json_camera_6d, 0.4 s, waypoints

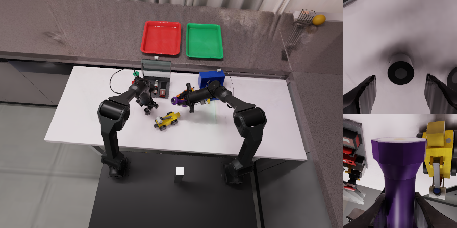R 45 -67 999, -76 23 61, 10 97 -23, 30. L -143 -42 1058, -2 45 89, 86 47 -21, 54. Camera 995, 2 -46 -89
{"right": {"position": [0.045, -0.067, 0.999], "rotation": [0.642, 0.115, 0.758, 0.101, 0.967, -0.232], "gripper": 0.030}, "left": {"position": [-0.143, -0.042, 1.058], "rotation": [0.518, -0.760, 0.392, 0.855, 0.472, -0.213], "gripper": 0.054}}

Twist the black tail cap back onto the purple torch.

{"right": {"position": [0.045, -0.067, 0.999], "rotation": [0.641, 0.107, 0.760, 0.101, 0.970, -0.222], "gripper": 0.000}, "left": {"position": [-0.142, -0.031, 1.075], "rotation": [0.517, -0.758, 0.397, 0.856, 0.471, -0.213], "gripper": 0.056}}
